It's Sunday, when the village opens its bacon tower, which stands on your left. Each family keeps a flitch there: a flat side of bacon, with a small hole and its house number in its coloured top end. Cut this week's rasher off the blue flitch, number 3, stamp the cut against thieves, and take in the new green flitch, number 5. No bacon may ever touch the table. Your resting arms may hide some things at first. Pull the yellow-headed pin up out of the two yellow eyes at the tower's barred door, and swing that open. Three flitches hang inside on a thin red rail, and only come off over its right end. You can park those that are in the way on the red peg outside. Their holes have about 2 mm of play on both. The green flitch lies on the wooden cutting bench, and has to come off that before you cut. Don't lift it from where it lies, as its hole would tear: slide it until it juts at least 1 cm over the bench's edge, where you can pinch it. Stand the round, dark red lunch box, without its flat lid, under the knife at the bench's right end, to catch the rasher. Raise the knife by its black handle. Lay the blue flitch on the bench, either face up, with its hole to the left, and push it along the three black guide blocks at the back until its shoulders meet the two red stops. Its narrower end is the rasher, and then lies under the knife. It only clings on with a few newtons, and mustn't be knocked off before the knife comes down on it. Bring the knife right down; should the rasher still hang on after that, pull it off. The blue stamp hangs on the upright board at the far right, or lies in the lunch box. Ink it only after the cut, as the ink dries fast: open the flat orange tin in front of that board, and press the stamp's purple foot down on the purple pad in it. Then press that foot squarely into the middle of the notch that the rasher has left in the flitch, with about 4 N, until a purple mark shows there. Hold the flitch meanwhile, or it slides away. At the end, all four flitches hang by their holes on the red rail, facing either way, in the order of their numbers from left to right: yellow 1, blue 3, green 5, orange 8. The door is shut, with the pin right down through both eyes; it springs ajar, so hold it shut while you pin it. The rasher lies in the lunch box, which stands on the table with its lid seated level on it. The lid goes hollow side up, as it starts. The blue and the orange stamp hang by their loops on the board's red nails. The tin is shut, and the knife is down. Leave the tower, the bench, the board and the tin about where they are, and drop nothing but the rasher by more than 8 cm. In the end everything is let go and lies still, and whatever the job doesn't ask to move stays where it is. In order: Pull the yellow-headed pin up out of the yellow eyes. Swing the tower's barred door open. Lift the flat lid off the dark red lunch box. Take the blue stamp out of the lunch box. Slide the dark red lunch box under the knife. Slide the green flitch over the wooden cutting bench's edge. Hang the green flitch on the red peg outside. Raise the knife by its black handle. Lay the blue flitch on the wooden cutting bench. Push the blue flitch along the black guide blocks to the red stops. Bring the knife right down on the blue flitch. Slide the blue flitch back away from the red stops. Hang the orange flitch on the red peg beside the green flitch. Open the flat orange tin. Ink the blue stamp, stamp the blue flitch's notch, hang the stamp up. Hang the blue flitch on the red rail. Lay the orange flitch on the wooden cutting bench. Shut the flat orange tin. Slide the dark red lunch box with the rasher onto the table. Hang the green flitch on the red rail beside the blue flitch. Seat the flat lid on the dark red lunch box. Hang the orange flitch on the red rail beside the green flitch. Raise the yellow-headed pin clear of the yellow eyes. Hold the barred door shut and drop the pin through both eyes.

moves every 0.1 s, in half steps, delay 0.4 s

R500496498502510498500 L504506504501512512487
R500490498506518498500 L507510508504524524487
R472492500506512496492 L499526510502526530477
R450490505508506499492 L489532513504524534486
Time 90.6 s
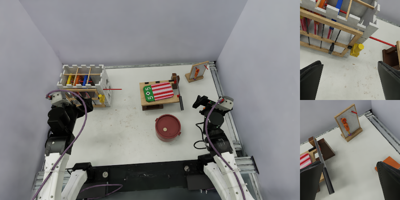C561 R569686355525507597591531474087 L418678349492526596591462518088

R433490506508498499494 L481534515504522534490
R454490505508502501500 L487520513506518526500
R454488503510500503495 L483518513508518527486
R448488503510500503495 L483520513508518529486
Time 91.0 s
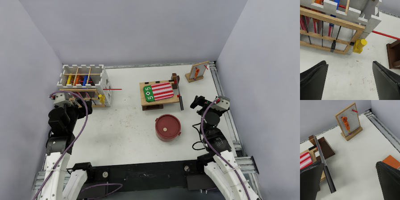C561 R563687355524507597592529475080 L417684349497529596595471511062

R426490503508494503500 L477528515508520533491
R444488502508496503500 L483518513506516528500
R448488505508498503495 L483516519508514525492
R443484506508496505495 L479512523513512523492
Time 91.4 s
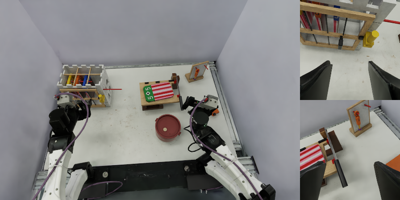C561 R552688356519507598594526480076 L414692349500532595598481506048

R424478503510492505500 L472520526512510525494
R440476504510494507500 L477512523511508521500
R439470506510496507495 L484506525513506515500
R437462506509496509495 L486504529515502511500
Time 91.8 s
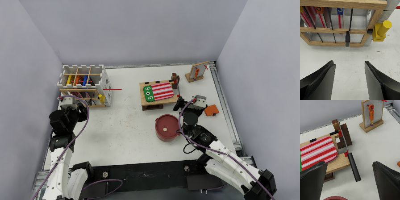C561 R541692356512508599596523486071 L411699350502534594600491501041

R417466507510492507500 L484516533513500509500
R434470504508492506500 L484512527510500507500
R438474504508494505495 L489510519506500506500
R433470506508494505495 L493510512504500506500
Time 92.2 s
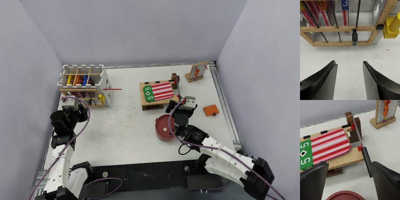C561 R530694356505509599598520493067 L409705352502534594600496499041

R413470506508490505500 L498526506498502504500
R430472505508492503500 L500528504
R432474504506494502495 L498514506
R430474505506492502495 L497494508506502506500
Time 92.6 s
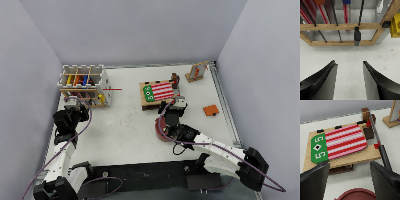C561 R518696356498510599598518500062 L408711355502535593600496499041

R411474506506490500500 L495482510508500506500
R430478504506492500500 L495484510508500506500
R428480503506492500494 L493484510508500506500
R424478503506490500494 L494484508508500505500
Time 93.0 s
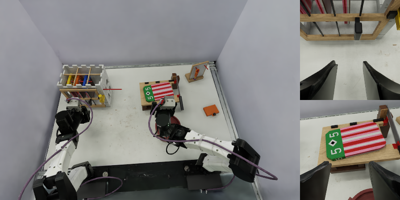C561 R506697356492511599599516507058 L408717354503540592600494499041

R408478504506488500500 L495486508508500505500
R426478503504490500500 L498488506506500504500
R424482501504488500495 L500492504
R420480501504486500495
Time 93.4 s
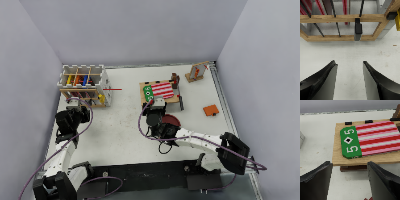C561 R495699356486512598598512512052 L408716354503539592600495499041

R404484502502484498500
R420486499502486498500
R420486499502486498495
R420488499502486496495
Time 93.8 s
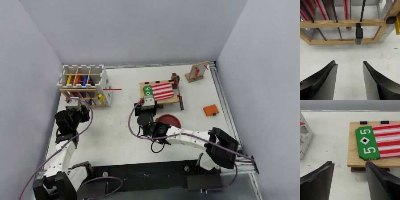C561 R484701357481513597598510517048 L407715355502537593600497499041

R404490500502484496500
R424494497500486494500
R424498495501486492495
R422496497501486492495
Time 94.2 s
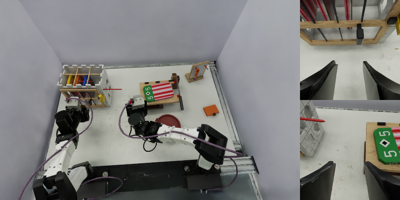C561 R472702357475514596597508524043 L407715355502537593600497499041

R404494498501484492500
R424498495501486492500
R426502493499484490494
R424500495499484490494
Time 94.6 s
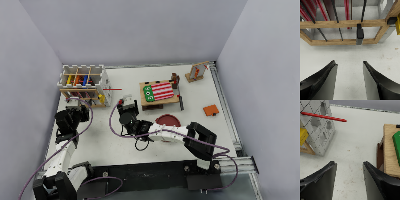C561 R460704357470515594595506530039 L407715355502537593600498499041

R406496498501484492500
R426498493500486494500
R428502497500486496500
R432498504502488498500
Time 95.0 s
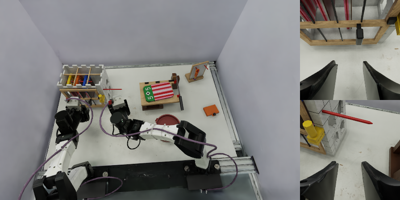C561 R449706357464517592593503536033 L407714355502537593600498499041

R423486511504490504500
R445486507504492502500
R461494510502494500500
R471496514
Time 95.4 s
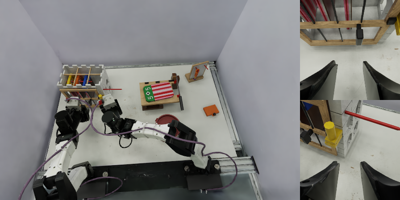C561 R437708357459519589591501542033 L407714355502536593600498499041

R469494520
R475498520504498502500
R481498519
R489494521
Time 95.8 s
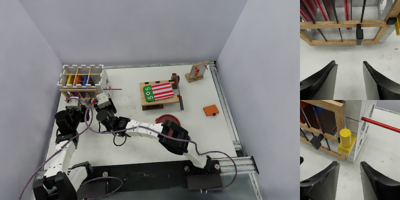C561 R430710359456518588590502544033 L407714355502536593600498499041

R490486523
R494482528504504504500
R496482530504504506500
R496484528504504504500
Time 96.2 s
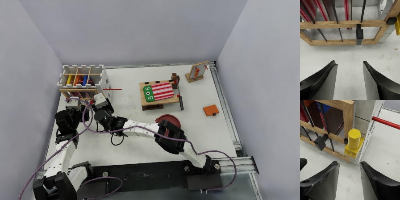C561 R427714360455519587589501546033 L407714355502536593600498499041

R499484522504504504500
R497482516504502504500
R497478514504502504500
R497476512504502504500
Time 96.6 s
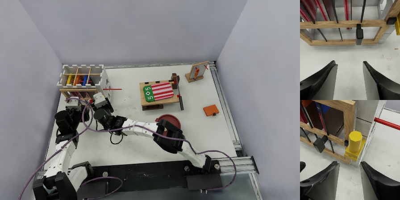C561 R426714362455519587589501545033 L407714355502536593600498499041

R497476512504502504500
R497476512504502504500
R499478512
R501488510
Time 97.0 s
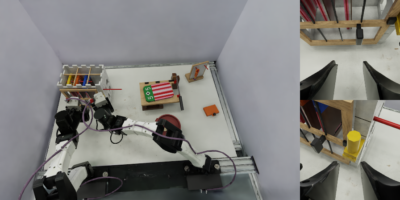C561 R426715363456519587589501545033 L407714355502537593600498499041

R502496506
hold
hold
hold
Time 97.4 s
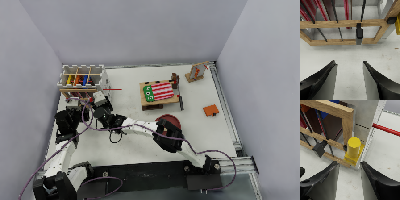C561 R426712364456517588589502545033 L407715355502537593600497499041

hold
hold
hold
R498498502
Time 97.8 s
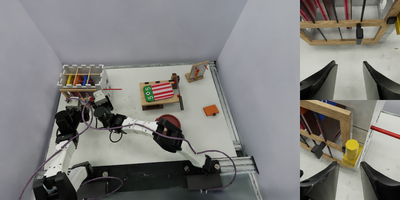C561 R426712364456517588589502545033 L407715355502537593600497499041

R498500506
R497498516
R498502524
R498502532
R498506534
R496504530498498498500
R493504522498498500500
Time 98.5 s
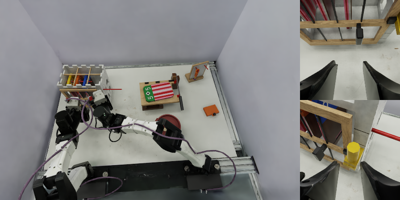C561 R425711366456516588590503544033 L407715355502537593600497499041

R493506510498498498467
R496508502498496498467
R498510498498496496480
R502512498498498496481
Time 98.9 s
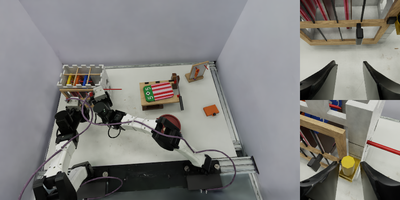C561 R424710371457515589590504543033 L407715355502537593600497499041

R502512500498498496481
R502512500498498496481
R502506498
R504498498498498498490
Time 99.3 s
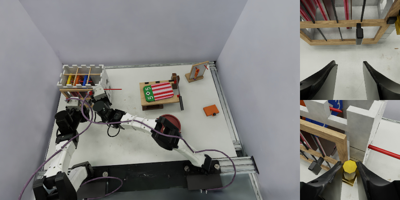C561 R423709372456514589590504544019 L407715355502537593600497499041

R506484498500498502490
R506470496502498504490
R510448497502500506490
R512428495503500510490
R516406493505500514490
R518382493507500518490
R521372491509500521490
R523364489509500523490
R523372491509502521490
R521388491507502518490
R518410493507502514490
R514432495505502512490
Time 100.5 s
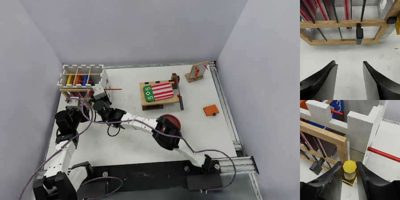C561 R424706371455513588589505545019 L407715355502537593600497499041

R514442495503502510490
R514442495503502510490
R514446495503502510490
R510456497503502508490
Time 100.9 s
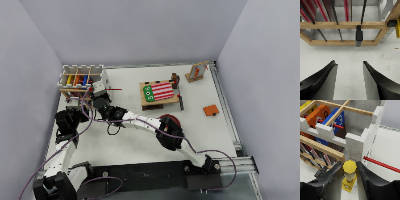C561 R424699371455510589589508545019 L407715355502537593600497499041

R508478499
R500506500
R496522500
R494522500
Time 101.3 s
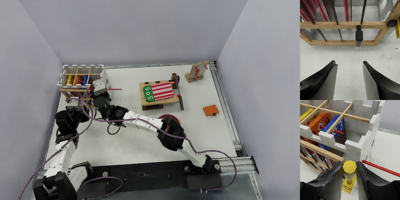C561 R426691371455506589589511545019 L407715355502537593600497499041

R494518502
R494514502
R494514502
R494514502
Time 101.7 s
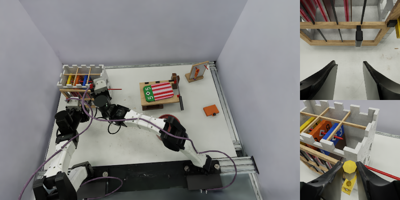C561 R426689371455506589589511544019 L407715355502537593600497499041

R494514502
R494514500
R496516500
R496514500
R498508500
hold
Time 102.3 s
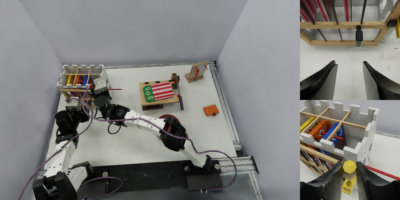C561 R426689371455506589589511544019 L407715355502537593600497499041

hold
hold
hold
L500496506502498500509
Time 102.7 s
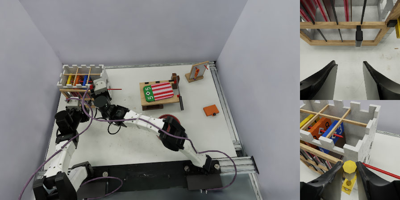C561 R426691371455506589589511544019 L407715355502537593600497499041

L499494514504494500509
L510496525506496500510
L520498535506500500500
L519500543506502500500
L513498547508502501500
L503492552510498501494
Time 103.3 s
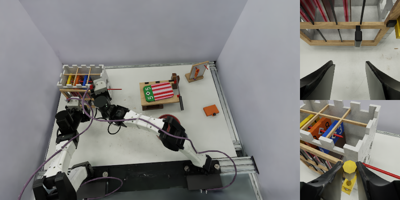C561 R426691371455506589589511544019 L408715356501537593600498499050

L496484558512498501494
L495482554510498501495
L493480550510498501500
L495472540510498501460
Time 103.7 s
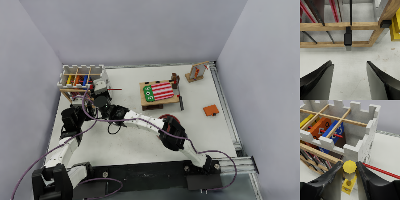C561 R426691371455506589589511544019 L412720359504540592600497497051

L496470532512498501460
L496466528512498501467
L494466526512498501500
L494468524512498501500
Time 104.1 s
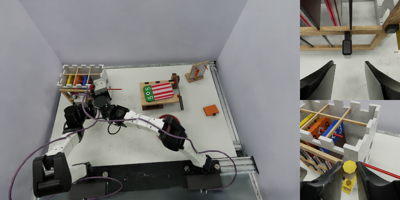C561 R426691371455506589589510544019 L412724363504542591600497497034

L494468524512498501500
L497470522510498501500
L509472511510516501500
L524476500508532501500
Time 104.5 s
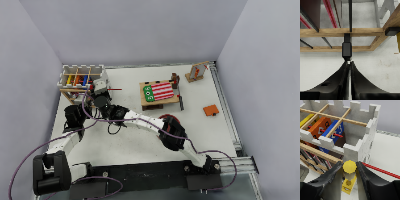C561 R426691371455506589589510544019 L412723364504541591600497497000

L523478479508548501500
L523482461508558501500
L514486443506564500500
L513496427502568500500
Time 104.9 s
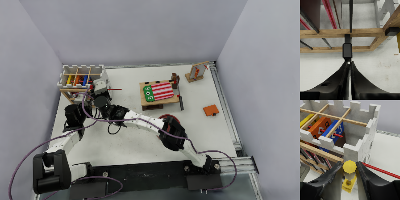C561 R426691371455506589589510544019 L413723364506542591600496495000

L511512417496568500500
L512524411492568497500
L509526414492562495500
L507526418491556491500
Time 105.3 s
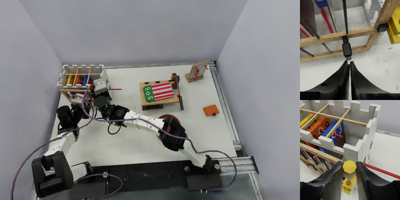C561 R426691371455506589589510544019 L411719360525536590597498474000

L500522442491538489500
L492514461491522487500
R496506500 L506510470493514486530
R494516502498500498490 L518510471493510484530
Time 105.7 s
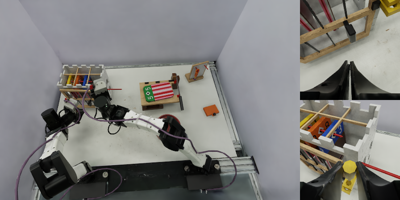C561 R426691371455506589589510544019 L404718353542537583588504453000

R490530501496500496490 L533518450489514481525
R488544503496500494490 L543520431483516477500
R486550505497500492490 L521506425481504477500
R488548505497500492490 L500488432481492479500
